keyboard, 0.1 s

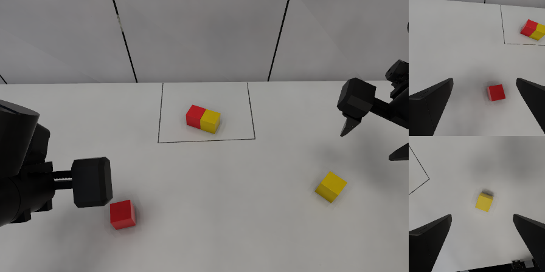R 284 374 275, -16 98 10, 87 19 -45, 86. L -221 367 206, 0 78 63, 100 -4 6, 86. Camera 538, -1 79 62, 100 1 0

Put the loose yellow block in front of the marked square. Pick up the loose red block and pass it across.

R> a2 f20 s1 k6 e3 j1 L> d11 f21 s8 k1
